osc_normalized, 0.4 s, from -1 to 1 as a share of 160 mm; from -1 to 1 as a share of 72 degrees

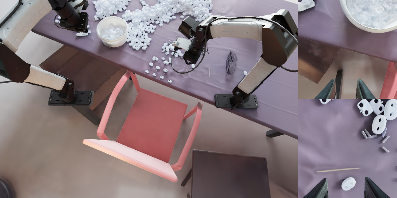R 204 -179 53, 9 7 -99, 91 -41 5, 38. L 241 312 205, 29 -5 -96, -14 -99 1, 22. Camera -316 11 812, 37 1 -93, 3 -100 0

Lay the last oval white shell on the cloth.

[-0.011, -0.057, -0.120, -0.057, 0.021, 0.413, 0.21, 0.000, 0.000, 0.000, 0.000, 0.000, 0.000, 0.55]
